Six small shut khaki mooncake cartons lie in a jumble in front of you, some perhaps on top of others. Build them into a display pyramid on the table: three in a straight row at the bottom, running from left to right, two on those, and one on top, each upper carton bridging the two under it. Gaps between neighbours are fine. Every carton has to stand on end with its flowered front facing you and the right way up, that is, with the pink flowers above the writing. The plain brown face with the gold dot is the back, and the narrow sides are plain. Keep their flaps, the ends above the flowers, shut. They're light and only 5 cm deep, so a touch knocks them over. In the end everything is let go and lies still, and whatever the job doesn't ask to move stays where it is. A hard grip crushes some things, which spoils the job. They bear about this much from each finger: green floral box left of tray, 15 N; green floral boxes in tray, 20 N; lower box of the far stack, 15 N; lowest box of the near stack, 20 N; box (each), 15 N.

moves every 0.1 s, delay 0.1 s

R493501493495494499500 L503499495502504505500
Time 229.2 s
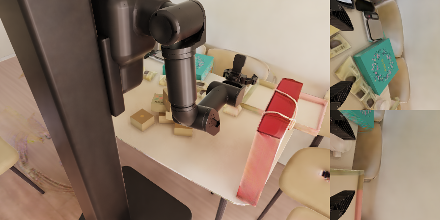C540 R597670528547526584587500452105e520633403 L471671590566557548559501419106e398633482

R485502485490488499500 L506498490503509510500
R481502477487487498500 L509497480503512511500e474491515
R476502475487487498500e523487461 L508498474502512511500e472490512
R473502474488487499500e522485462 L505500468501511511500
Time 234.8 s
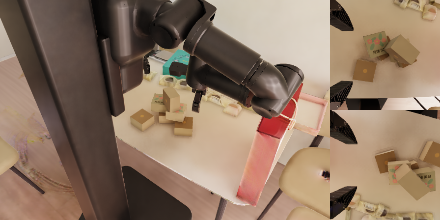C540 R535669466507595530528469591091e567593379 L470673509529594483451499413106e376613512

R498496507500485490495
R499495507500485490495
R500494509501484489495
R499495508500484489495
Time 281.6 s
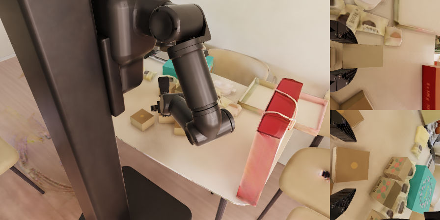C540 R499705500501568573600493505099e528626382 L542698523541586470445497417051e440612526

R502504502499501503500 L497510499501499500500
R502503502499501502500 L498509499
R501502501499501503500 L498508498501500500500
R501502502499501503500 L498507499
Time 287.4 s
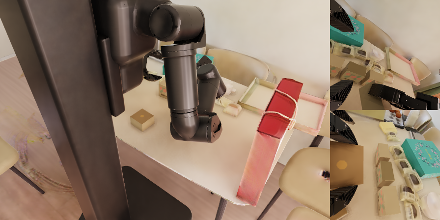C540 R516680504482576562574552458086e518630387 L497665527584546528498556417103e367600518

R509493493497507510500e508497495 L496497468507496489500e495518474
R512496493497506506500 L495503466504497491500
R511496495498506506500 L498508468504497493500
R509495494498507508500 L504505466505497491500
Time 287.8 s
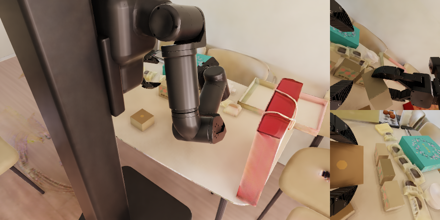C540 R519677502478576562563559450086e519630386 L495664515588529538511564424103e366606508

R510496494498507508500 L505507462504498491500
R507496495498506508500e507497494 L509509465504498492500
R507496495497506508500e509496494 L514510466504498492500
R507498494496506507500 L514509468504498492500
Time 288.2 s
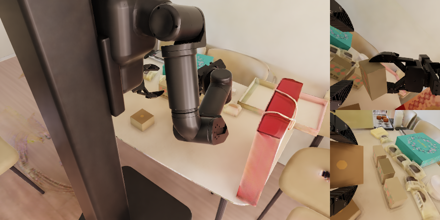C540 R521675500474574561550565443086e520629385 L500666501589514543523567430103e371616499

R505498497498504504500 L509508478503499495500
R504499498499503503500 L509507483502500496500
R502499497499503504500 L511505486502500496500
R503499497498503504500 L511504486502500496500
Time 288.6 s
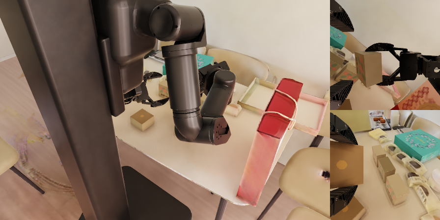C540 R523673499472574561543567439086e521629384 L504668493590505544529568433103e377622492

R502499498499503503500e505498496 L509503489502500497500
R502500499499503503500e505497496 L507504491501500498500
R500500498 L506503493501500498500
R500501498499501501500 L505502493501500498500
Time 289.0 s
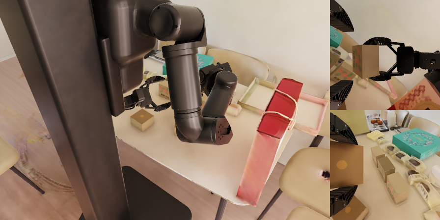C540 R524673499471573561538568437086e522628383 L507669490589501545532569435103e381625489

R501500498499501501500 L505501493e505504490
R501500498499501502500 L505502493500500498500
R502500499 L504503495500499498500
R502501498 L503502498
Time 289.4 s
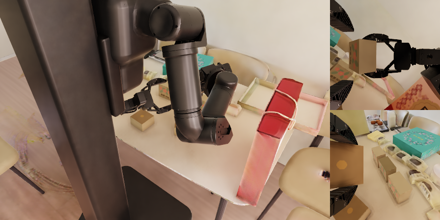C540 R524673498470573561536568436086e522628383 L509670487589498545534568435103e383627486

R502500499
hold
hold
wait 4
L507500503501499499500
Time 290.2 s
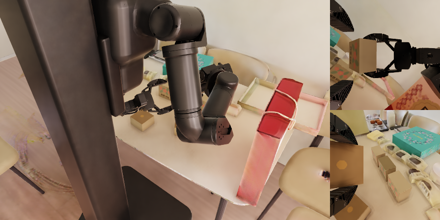C540 R524673498470574561536568436086e522628382 L509670487589498545534568435103e384628485

L513499505
L516498508
L514500509
L512500509
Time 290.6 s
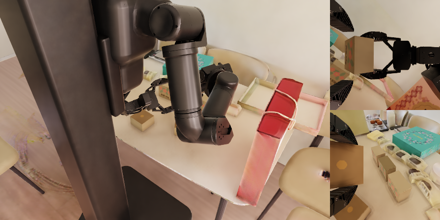C540 R524673498470574561536568436086e522628382 L515669489589497546535568436103e388629485

L510500507
L508500505
L504501503
L503501504500499500495
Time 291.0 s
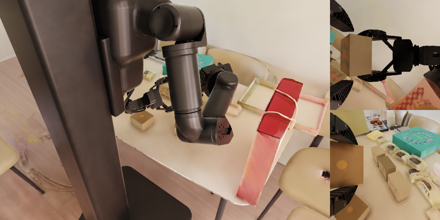C540 R524673498470574561536568436086e522628382 L518669490589496546535568436103e390630485

L505501505500499500495
L507500505500499500495
L506501504500500501495
L503501503500500501495
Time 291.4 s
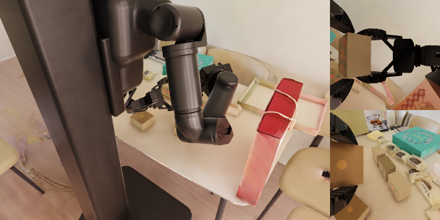C540 R524673498470574561536568436086e522628382 L520669492589497546536568436097e392631485

L501500503500499500495
L500500502500499500495
L500501501500500500495
L499501501500500500495
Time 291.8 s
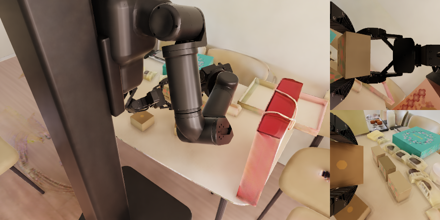C540 R524673498470574561536568436086e522628382 L521669492589497546536568436091e392631485

L499501501500500500495
L500500501500500500495
L500500501500500500495
L500500500500500500495
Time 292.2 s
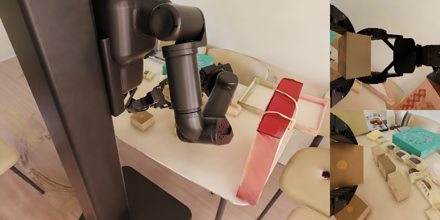C540 R524673498471574561536568436086e522628382 L521669492589496546536568437086e392631485

L500500500500500500495
L500500500500500500495
R499500500500501501514 L500500500500500500495
R500500500500501501513 L500500500500500500508
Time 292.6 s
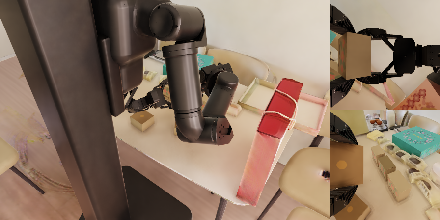C540 R524673498471574561535568435088e523628382 L521669492589497546536568436086e392631485

R504489491500500500511
R508479482
R513476477
R513476476
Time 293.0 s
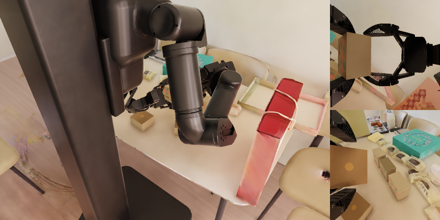C540 R526665493470573561535568436099e524626378 L521669492589497546536568436086e391630486

R513481480498500496500 L498495513492501501500
R513487484496500493500 L495490526484503502500
R510497488494499489500 L494483535483502501500
R508506490493497485500 L494482535483501502500
